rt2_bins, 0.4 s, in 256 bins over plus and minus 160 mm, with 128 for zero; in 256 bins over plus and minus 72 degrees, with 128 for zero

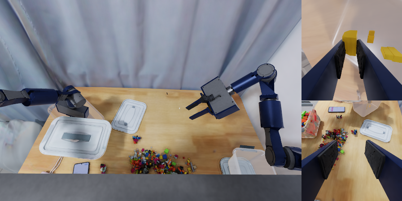R 479 -185 288, -10 70 -70, 99 14 0, 45. L 576 461 49, 6 31 -95, -17 -93 -32, 17. Base. Camera 119 2 824, 62 -1 -78, 0 -100 1

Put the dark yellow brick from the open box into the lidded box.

0 128 128 128 128 128 128 122 129 127 128 127 128 128 174 128 128 128
